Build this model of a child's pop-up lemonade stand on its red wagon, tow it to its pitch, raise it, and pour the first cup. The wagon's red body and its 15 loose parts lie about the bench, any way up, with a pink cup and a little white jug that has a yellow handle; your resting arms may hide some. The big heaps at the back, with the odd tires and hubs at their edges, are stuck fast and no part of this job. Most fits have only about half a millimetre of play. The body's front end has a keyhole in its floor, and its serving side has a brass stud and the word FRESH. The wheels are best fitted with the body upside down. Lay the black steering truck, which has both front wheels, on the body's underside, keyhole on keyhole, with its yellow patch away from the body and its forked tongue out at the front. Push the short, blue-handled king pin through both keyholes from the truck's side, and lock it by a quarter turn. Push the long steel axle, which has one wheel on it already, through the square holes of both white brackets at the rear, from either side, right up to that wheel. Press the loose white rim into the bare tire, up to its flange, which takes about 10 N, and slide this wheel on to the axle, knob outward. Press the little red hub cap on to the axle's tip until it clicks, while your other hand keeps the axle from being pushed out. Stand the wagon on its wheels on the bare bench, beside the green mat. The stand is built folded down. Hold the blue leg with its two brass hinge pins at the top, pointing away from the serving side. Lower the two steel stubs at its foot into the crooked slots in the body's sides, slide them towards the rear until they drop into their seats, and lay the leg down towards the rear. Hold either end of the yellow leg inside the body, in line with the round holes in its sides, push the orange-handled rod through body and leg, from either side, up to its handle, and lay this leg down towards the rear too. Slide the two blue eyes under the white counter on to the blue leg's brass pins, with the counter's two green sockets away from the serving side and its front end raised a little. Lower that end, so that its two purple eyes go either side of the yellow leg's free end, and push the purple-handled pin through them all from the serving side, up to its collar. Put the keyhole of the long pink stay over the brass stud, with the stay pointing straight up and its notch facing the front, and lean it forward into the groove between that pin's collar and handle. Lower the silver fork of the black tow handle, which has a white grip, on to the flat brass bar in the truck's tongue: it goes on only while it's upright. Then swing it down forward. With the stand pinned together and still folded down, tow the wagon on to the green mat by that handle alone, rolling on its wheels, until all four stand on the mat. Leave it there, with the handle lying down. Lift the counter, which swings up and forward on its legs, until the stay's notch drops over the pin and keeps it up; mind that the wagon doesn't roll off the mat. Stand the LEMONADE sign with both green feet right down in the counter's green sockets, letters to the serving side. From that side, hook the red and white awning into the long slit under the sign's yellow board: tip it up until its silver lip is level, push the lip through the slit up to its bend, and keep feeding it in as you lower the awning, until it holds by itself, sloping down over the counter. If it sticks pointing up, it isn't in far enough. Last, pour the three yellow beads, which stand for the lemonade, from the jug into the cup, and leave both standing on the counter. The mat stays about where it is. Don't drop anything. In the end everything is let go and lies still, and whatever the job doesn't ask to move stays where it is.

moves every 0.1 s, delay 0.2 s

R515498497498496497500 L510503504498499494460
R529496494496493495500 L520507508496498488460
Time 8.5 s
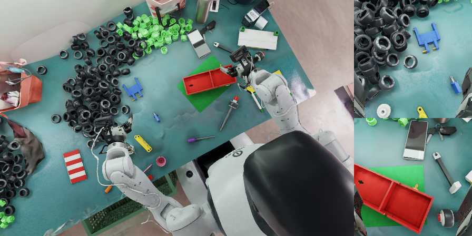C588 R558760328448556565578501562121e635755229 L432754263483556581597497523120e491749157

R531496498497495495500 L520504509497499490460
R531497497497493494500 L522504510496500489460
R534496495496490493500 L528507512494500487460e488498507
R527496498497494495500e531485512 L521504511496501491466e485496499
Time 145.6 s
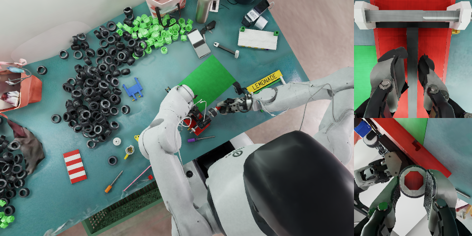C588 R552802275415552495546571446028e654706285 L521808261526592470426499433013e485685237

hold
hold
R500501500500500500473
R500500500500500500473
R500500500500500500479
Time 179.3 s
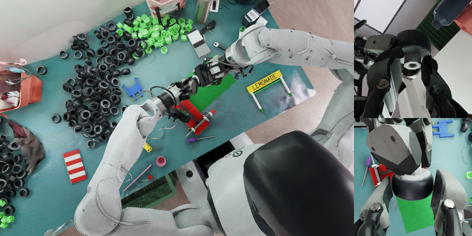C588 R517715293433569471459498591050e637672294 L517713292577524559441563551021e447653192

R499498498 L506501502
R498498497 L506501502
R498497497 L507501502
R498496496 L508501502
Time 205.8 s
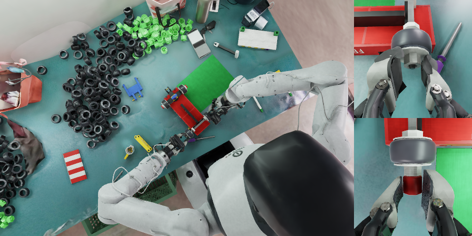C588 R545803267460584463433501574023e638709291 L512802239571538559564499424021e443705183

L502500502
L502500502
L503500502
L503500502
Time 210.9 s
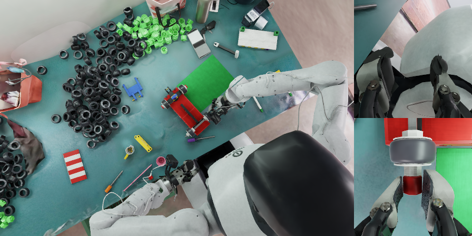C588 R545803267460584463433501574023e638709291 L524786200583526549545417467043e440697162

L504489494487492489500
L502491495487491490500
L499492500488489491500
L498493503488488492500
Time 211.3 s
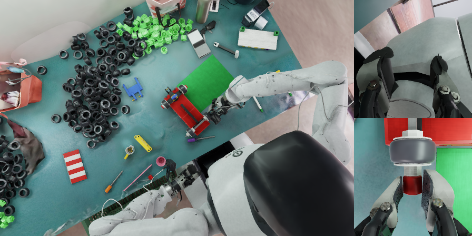C588 R545803267460584463433501574023e638709291 L525782198580523555534407489043e440695157

L494495507489488494500
L491498511489487495500
L486502517490485498500
L483503521491485500500e502492487
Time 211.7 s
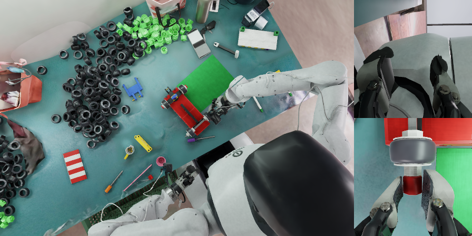C588 R545803267460584463433501574023e638709291 L522781200572526564526404509043e440694155

L480505524493487504500e502492486
L477506526495488507500
L481504522497491507500
L481504522499493508500
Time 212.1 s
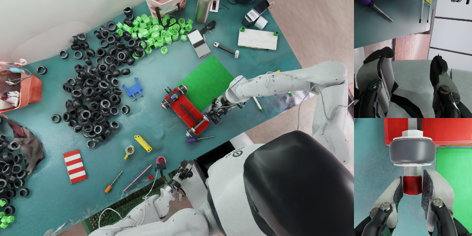C588 R545803267460584463433501574023e638709291 L512784210554539575526408529043e440691151

L479505523499494509500
L481503522499495509500
L489500514500497505500
L491499512500497504500
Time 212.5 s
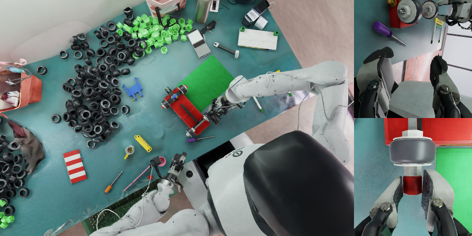C588 R545803267460584463433501574023e638709291 L504787218542547578535413534043e440690151

L490501512500497506500
L491499512501498505500
L493499509500499504500e501499496
L494499508500499504500e501500496
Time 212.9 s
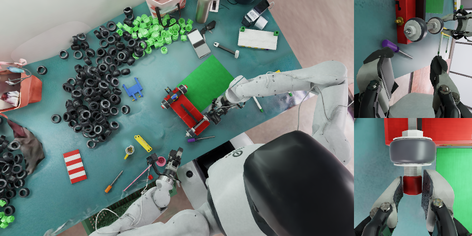C588 R545803267460584463433501574023e638709291 L500787222536550579539415536043e440689151

L495499506
L496500505500499502500
L495501506500499503500
L495500507500499503500
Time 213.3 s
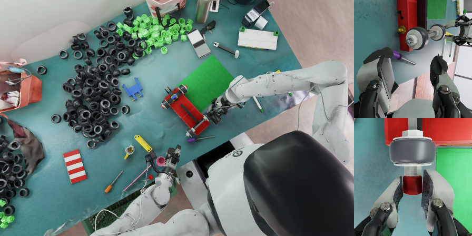C588 R545803267460584463433501574023e638709291 L498788225532552579543418536043e440689150

L497499505
L499498503
L500498501
hold
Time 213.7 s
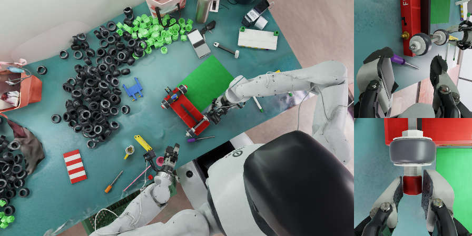C588 R545803267460584463433501574023e638709291 L496788227530553580545419537043e440689151

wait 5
L489501511500498507500
L478501521499497513500
L482498521500498511500
L481496521501499511500
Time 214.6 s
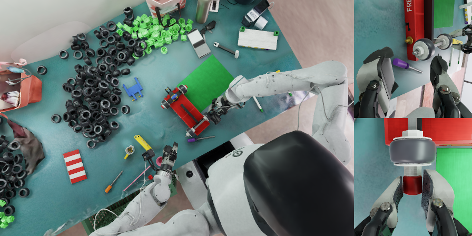C588 R545803267460584463433501574023e638709291 L491789230522557579552424539043e440689151

L476496523500498514500
L481495519501498511500
L483493518501499511500
L476493520499499515500
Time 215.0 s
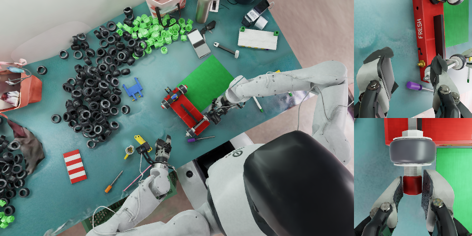C588 R545803267460584463433501574023e638709291 L483787238510559580563434540043e439688153

L483492518501500511500e500501501
L483491518501500511500e500502501
L476492517499498515500
L484492514500499510500
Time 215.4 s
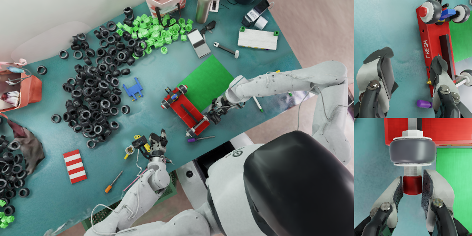C588 R545803267460584463433501574023e638709291 L474785245498561579574448542043e439688155

L485489514500500511500
L477487516498500517500
L475482519499500518500
L476482517499500518500
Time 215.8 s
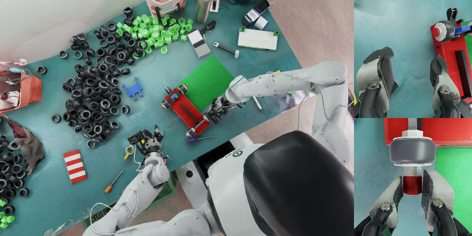C588 R545803267460584463433501574023e638709291 L465781251484561578583466544043e439687157

L476482513498500518500
L478482511498500518500
L479484506497501518500
L482486501496502517500e500498500
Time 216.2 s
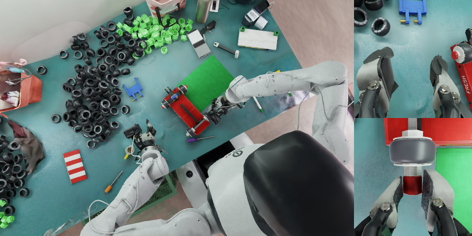C588 R545803267460584463433501574023e638709291 L454774256467556576589491545043e438686160

L486496485493502516500e501499493
L490504472491502515500
L499514465492501507500
L505517467494501500500
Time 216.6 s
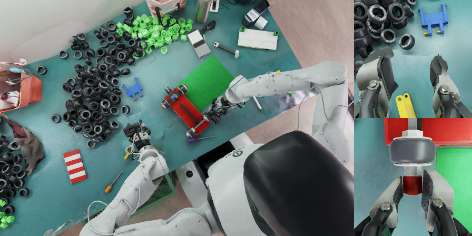C588 R545803267460584463433501574023e638709291 L448771251456553572589518541043e438685159

L507518466494501499500
L504512478496500499500
L506513478496500498500
L508516473496500497500
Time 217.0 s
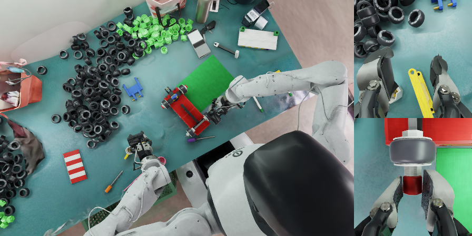C588 R545803267460584463433501574023e638709291 L449776239456558569589521539043e439685153

L509520466495499496500
L506512478497499497500
L507512478497499496500e505501485
L509514473496499495500
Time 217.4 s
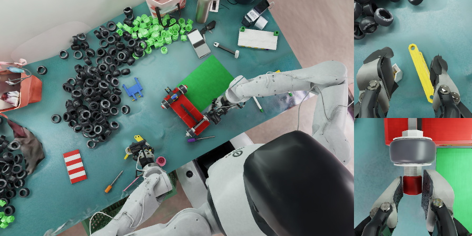C588 R545803267460584463433501574023e638709291 L452782229458563565590520539043e441685148

L509518465495498494500
L507511478497499497500
L507511477497499497500
L509513471497499496500
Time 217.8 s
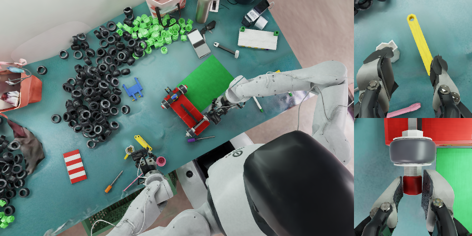C588 R545803267460584463433501574023e638709291 L455787219461569561590516540043e443684143

L510515464496498495500
L506510477497499497500
L506509476496497496500
L508511470496496494500
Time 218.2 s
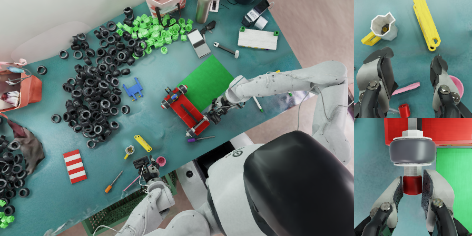C588 R545803267460584463433501574023e638709291 L458792209464573558591512540043e444683139

L511513463495495493500
L506508476497497496500
L506508476497497496500
L508509470496496495500
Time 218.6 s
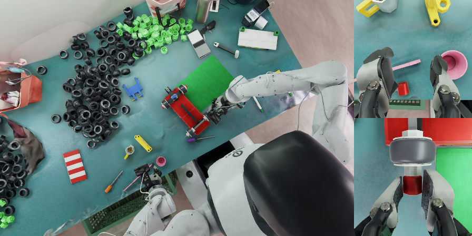C588 R545803267460584463433501574023e638709291 L461795199467578553589508544043e446682135

L509510465495495494500
L506507475497497496500
L505506479497497497500
L505505481497497497500
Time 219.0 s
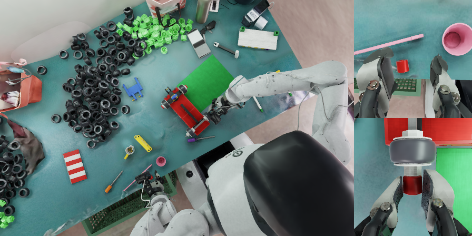C588 R545803267460584463433501574023e638709291 L464798187470583548587503549043e448680131

L505505482498498497500
L504505484498498497500e499498502
L503504486e498498503
L503503490
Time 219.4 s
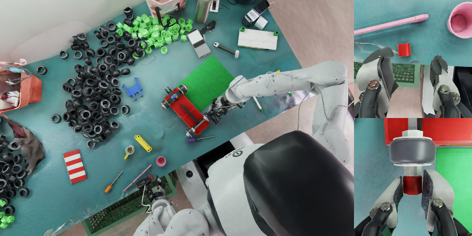C588 R545803267460584463433501574023e638709291 L466800181472585544585501553043e449679130

L502503491499499499500
L502503491498499498500
L502502491
L501502492499499499500
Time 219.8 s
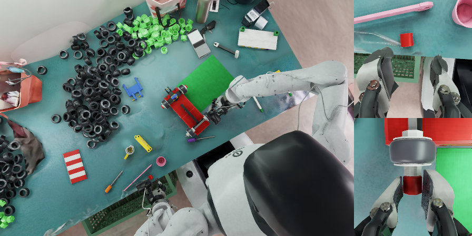C588 R545803267460584463433501574023e638709291 L468801177473586543585500553043e449678130

L501502494
L500501496
L500501498
hold
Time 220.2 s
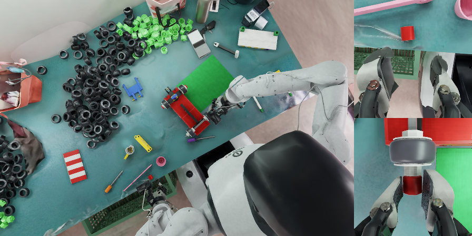C588 R545803267460584463433501574023e638709291 L468801176474587542584500554043e448679131

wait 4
L495513503500497500500
L491522506500494500500
L491522510501497500500
L495515507501498500500
L496512505
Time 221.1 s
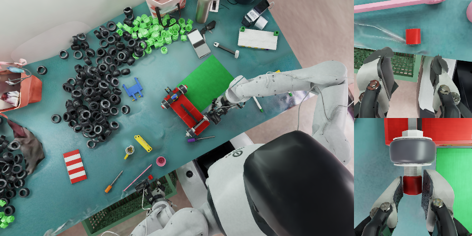C588 R545803267460584463433501574023e638709291 L465808177471587540580499559043e445685139

L497512506
L497510506
L497508505
L498507504
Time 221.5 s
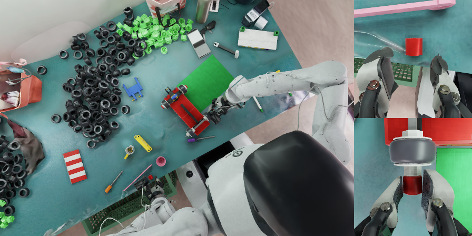C588 R545803267460584463433501574023e638709291 L463813179470587540580500560043e442690146

L498506504
L498505504
L497505504
L498505504
